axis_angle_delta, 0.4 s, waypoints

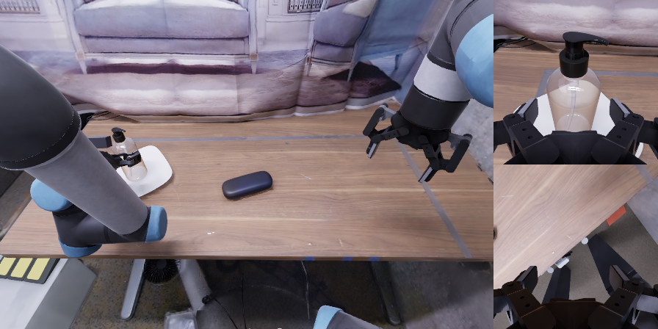R 330 -241 308, -2 2 -100, -67 -75 0, 85. L 550 410 129, 86 4 -51, 4 -100 0, 85. Camera 5 26 656, 69 2 -73, 0 -100 -2

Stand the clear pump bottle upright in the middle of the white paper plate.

right position: 0.0 0.0 0.0
left position: -5.0 -0.2 3.5; rotation: 0.06 -1.00 -0.01 0.3; gripper: 8.5
